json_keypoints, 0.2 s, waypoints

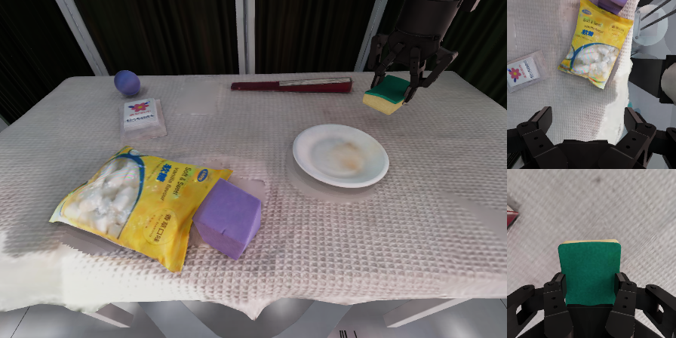R 517 -303 81, -1 0 -100, -74 -67 0, 49. L 324 247 302, -2 -2 -100, -100 -2 2, 85. Camera 89 -31 319, 68 1 -74, 0 -100 -2
{"right": {"points": [517.8, -303.1, 201.2, 542.7, -279.5, 81.1, 491.5, -326.0, 81.3]}, "left": {"points": [326.4, 249.2, 421.7, 271.3, 246.2, 303.0, 376.2, 248.5, 300.6]}}

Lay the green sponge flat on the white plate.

{"right": {"points": [476.3, -261.7, 204.0, 487.0, -251.9, 84.0, 465.5, -271.4, 84.0]}}
